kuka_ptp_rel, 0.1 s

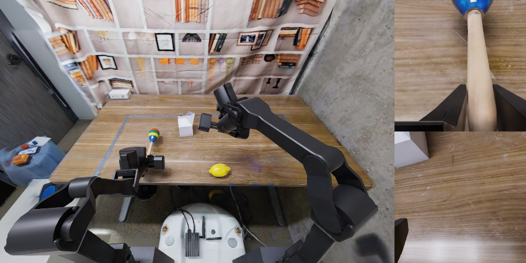R joints 27 105 98 -50 6 32, 427 -54 205, 54 16 -83, -6 -97 -22, 86. L joints 4 96 29 36 4 2, 406 268 55, 86 0 -51, 0 -100 0, 13. Camera -3 30 641, 70 1 -72, 0 -100 -1

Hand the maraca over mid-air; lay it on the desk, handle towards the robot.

R: PTP_REL {A1 0.03, A2 -1.96, A3 -4.30, A4 4.49, A5 -0.31, A6 -1.80}
L: PTP_REL {A1 0.00, A2 1.13, A3 -0.24, A4 1.39, A5 0.00, A6 0.00}
L: GRIP(0.3)
